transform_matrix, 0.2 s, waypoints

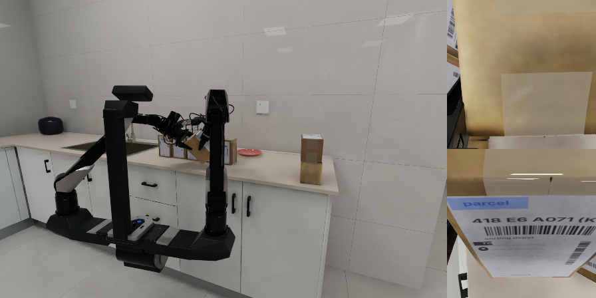R 333 -197 150, 43 46 -77, 90 -18 39, 106. L 354 -131 138, 1 -91 -42, -90 18 -40, 83. Camera -737 -523 371, 95 20 -22, 21 -98 0
right matrix: -0.041 0.902 0.430 0.333 0.868 -0.181 0.463 -0.197 0.496 0.392 -0.775 0.150; gripper: 0.106
left matrix: -0.443 -0.896 0.007 0.354 -0.383 0.182 -0.906 -0.131 0.810 -0.404 -0.424 0.138; gripper: 0.083

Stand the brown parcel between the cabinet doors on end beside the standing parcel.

right matrix: -0.041 0.902 0.430 0.336 0.864 -0.184 0.469 -0.196 0.503 0.390 -0.771 0.142
left matrix: -0.443 -0.896 0.007 0.354 -0.383 0.182 -0.906 -0.131 0.811 -0.404 -0.424 0.138; gripper: 0.062
